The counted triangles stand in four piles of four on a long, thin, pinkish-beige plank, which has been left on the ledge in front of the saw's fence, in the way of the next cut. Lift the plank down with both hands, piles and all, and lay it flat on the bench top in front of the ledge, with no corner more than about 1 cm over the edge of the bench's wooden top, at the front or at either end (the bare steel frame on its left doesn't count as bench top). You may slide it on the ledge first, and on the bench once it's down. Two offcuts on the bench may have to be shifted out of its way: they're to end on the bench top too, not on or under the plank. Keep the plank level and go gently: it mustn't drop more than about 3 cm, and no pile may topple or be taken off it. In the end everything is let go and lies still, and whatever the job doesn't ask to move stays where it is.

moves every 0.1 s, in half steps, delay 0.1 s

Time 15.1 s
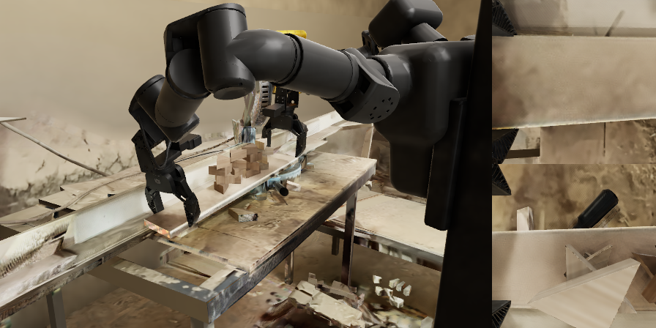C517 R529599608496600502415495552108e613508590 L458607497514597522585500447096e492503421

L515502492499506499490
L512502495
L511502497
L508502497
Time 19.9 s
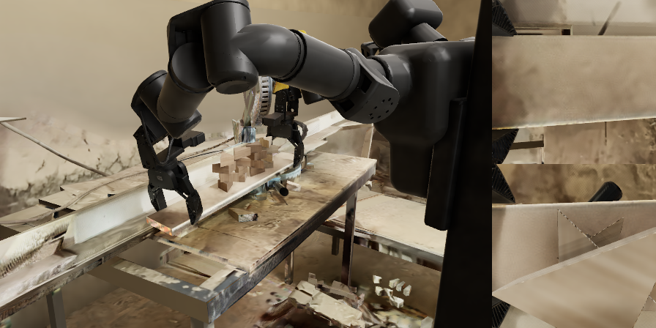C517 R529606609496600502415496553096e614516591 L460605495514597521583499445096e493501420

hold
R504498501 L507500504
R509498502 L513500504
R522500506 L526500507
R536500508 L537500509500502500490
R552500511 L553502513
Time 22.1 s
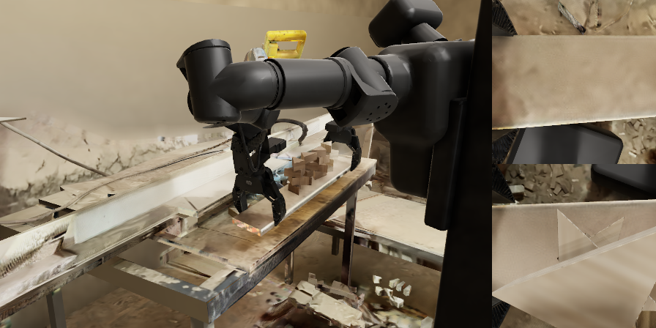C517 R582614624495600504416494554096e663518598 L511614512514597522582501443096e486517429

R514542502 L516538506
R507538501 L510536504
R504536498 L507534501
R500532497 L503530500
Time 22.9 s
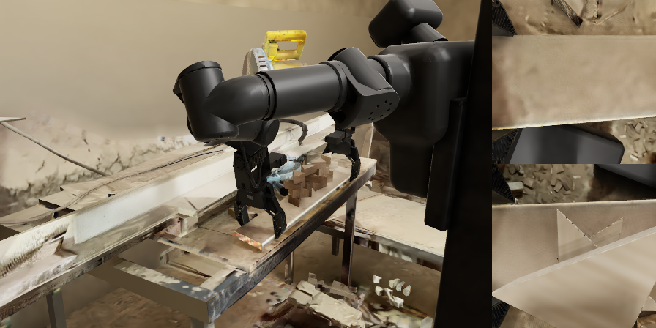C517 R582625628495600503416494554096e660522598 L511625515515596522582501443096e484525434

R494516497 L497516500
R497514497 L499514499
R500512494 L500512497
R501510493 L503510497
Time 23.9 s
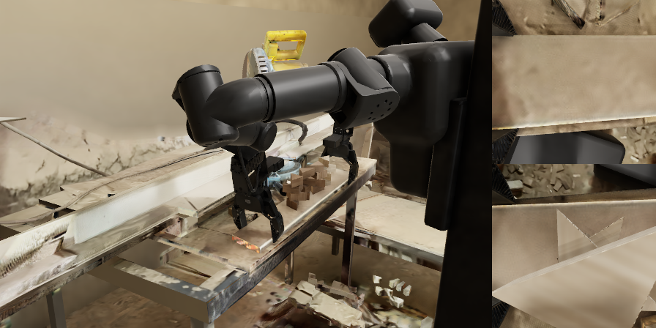C517 R581628628495600503416494554096e658524598 L510627516515596522582500443096e484527435

R501506493 L503504497
R501504493 L503504497
R500504494 L503502497
R500504494 L503502497
R500504494 L503504497
R501504493 L503504497
R501504493 L503502497
R500504494 L503502497
R501504496 L503502497
R503504494499500499514 L503502497499500499514
R501504493499500499512 L503502497499500499513
R503504494499500499510 L497502497499500501511
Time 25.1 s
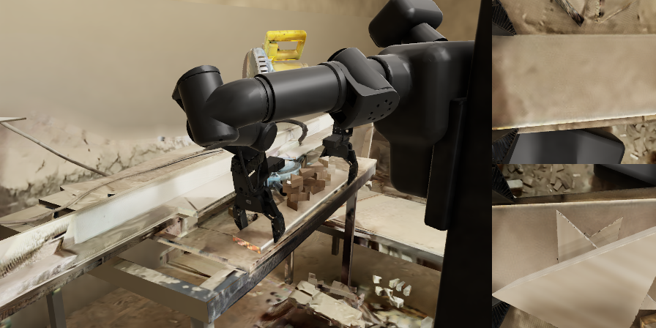C517 R580628628495600503416494554100e657524598 L511627516516596521582499442100e484527435

R508506497499500499505 L489502498500500503505
R508506497 L487502499
R508504497 L490502499
R507504498 L493500499
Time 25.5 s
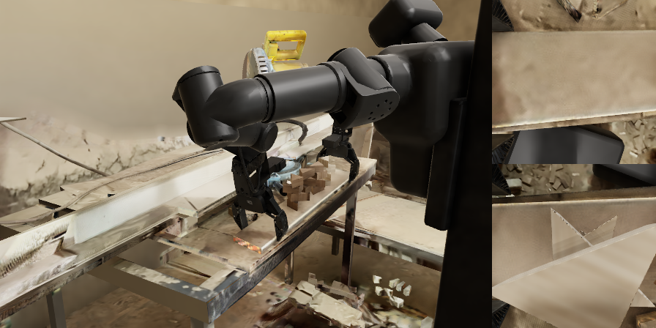C517 R580628628495600503416494554108e657524598 L512628516517596521581499442109e484527435

R506502500 L494500500
R503492500 L494490500
R501482501 L497482500
R499466501 L497466503
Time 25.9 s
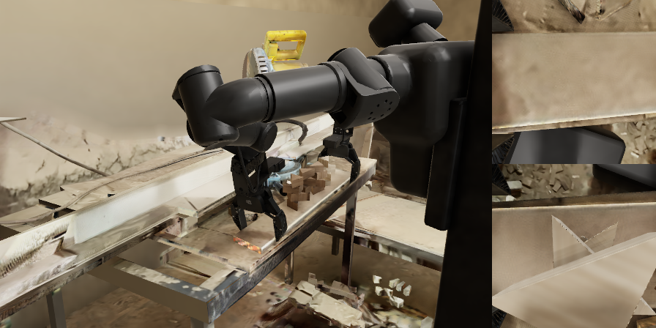C517 R581627627495600503416495554108e658524598 L511627515516596521582499442109e484527435

R497456503 L499456504
R500448508 L493448499
R505444515 L492446490
R518440527 L486442474
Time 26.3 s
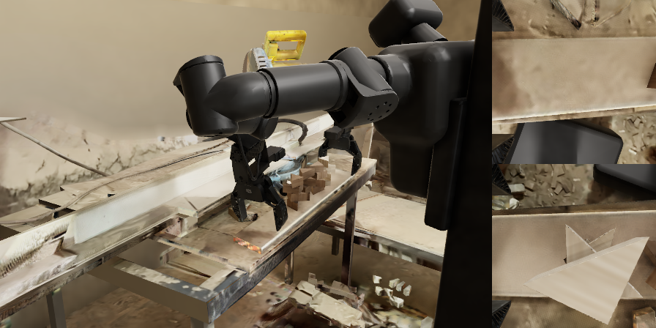C517 R582620628496600502416495554108e661520598 L511619514517596520582498442109e485521432

R527434535 L482438460
R527446535 L483450466
R519458530 L487462472
R509476516 L497480489
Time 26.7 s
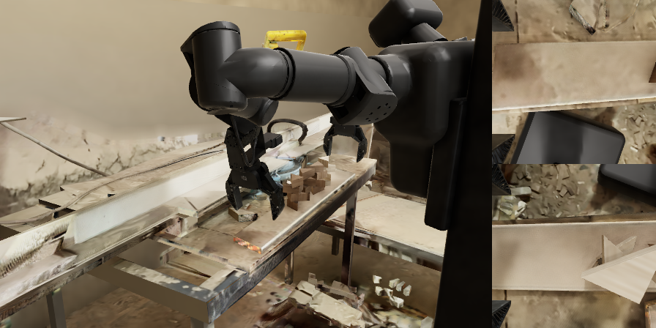C517 R587609633496600502416495554108e666516597 L508608507516597521582499442109e490510424

R499488510e504506498 L496492499
R497496503e501510499 L502498504
L502498504
L502498504
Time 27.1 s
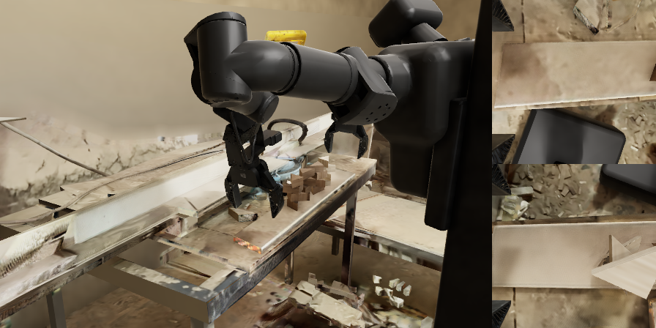C517 R588607635495600503416495554108e667516597 L507607505516597521582499442109e491507422

R499496501 L499498504
L500498503
hold
hold
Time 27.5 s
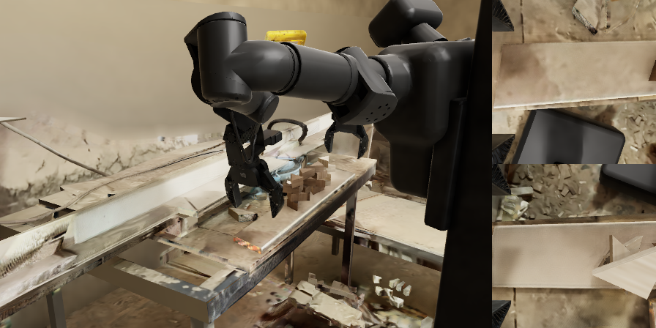C517 R588607635495600503416495554108e668516596 L508607506516596521582499442109e491507422

hold
hold
hold
hold
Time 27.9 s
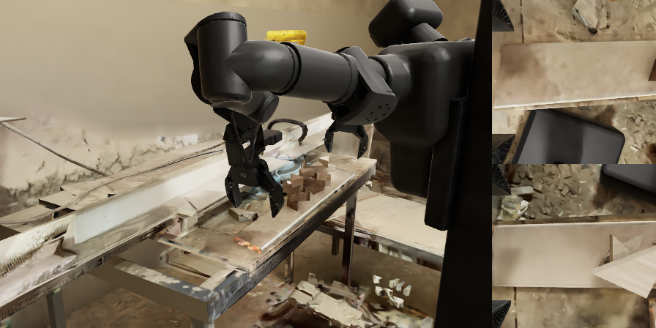C517 R588607635495600503416494554108e668516596 L508607506516596521582499442109e491507422

hold
hold
hold
hold
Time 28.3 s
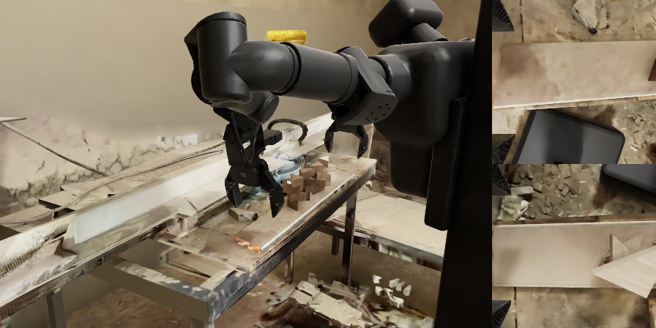C517 R588607635495600503416494554108e668516596 L508607506516596521582499442109e491507422

done
